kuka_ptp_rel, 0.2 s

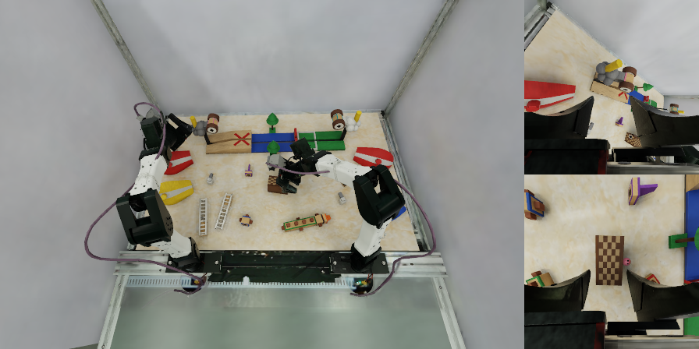R joints 31 103 67 -26 -29 -44, 313 -42 64, 9 64 -77, 99 -15 -1, 72. L joints 13 89 67 -5 17 -35, 466 354 215, 90 -7 -44, 24 -75 62, 72. Camera -156 12 972, 49 4 -87, 1 -100 -4

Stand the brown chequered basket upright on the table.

R: PTP_REL {A1 -0.02, A2 0.17, A3 0.51, A4 -0.46, A5 -0.62, A6 -0.34}
R: GRIP(68.3)
